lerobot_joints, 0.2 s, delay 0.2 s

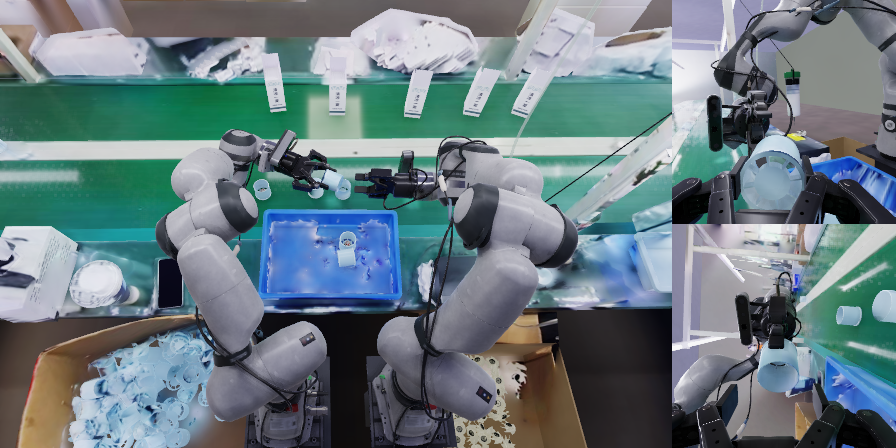R joints -37 34 23 -118 71 95 -63, 546 -40 227, 8 100 -3, 8 -3 -100, 76. L joints 31 56 -26 -82 -46 75 136, 561 39 229, -42 -91 -2, -90 42 -6, 57. Camera -107 46 1220, 46 -2 -89, -2 -100 1
{"right_j1.pos": -37.3, "right_j2.pos": 33.9, "right_j3.pos": 22.8, "right_j4.pos": -118.4, "right_j5.pos": 71.2, "right_j6.pos": 95.1, "right_j7.pos": -63.1, "right_grip.pos": 86, "left_j1.pos": 31.3, "left_j2.pos": 56.1, "left_j3.pos": -26.3, "left_j4.pos": -81.5, "left_j5.pos": -45.9, "left_j6.pos": 75.0, "left_j7.pos": 136.1, "left_grip.pos": 64}

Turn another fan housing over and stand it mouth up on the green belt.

{"right_j1.pos": -37.3, "right_j2.pos": 34.0, "right_j3.pos": 22.7, "right_j4.pos": -118.2, "right_j5.pos": 71.7, "right_j6.pos": 94.8, "right_j7.pos": -63.4, "right_grip.pos": 86, "left_j1.pos": 31.8, "left_j2.pos": 56.5, "left_j3.pos": -26.8, "left_j4.pos": -81.2, "left_j5.pos": -46.4, "left_j6.pos": 74.6, "left_j7.pos": 136.4, "left_grip.pos": 19}
